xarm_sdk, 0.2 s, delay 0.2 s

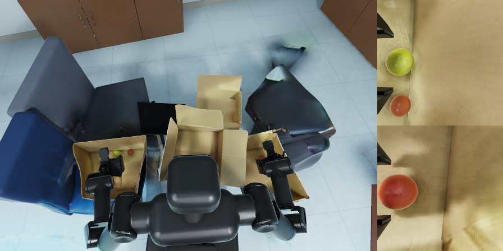R 349 -461 70, 39 4 -92, 20 -98 4, 65. L 442 462 80, 74 4 -67, 5 -100 0, 68. Camera -115 10 1401, 49 -2 -87, -7 -100 -2
right.set_servo_cartesian([348.9, -461.2, 69.8, 177.3, -22.9, 12.8])
right.set_gripper_position(528)
left.set_servo_cartesian([441.6, 461.8, 79.6, -180.0, -47.9, 3.1])
left.set_gripper_position(549)

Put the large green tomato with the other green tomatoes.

right.set_servo_cartesian([349.6, -460.8, 74.2, 177.3, -22.8, 12.8])
right.set_gripper_position(543)
left.set_servo_cartesian([448.0, 461.6, 74.0, -180.0, -48.0, 3.0])
left.set_gripper_position(556)
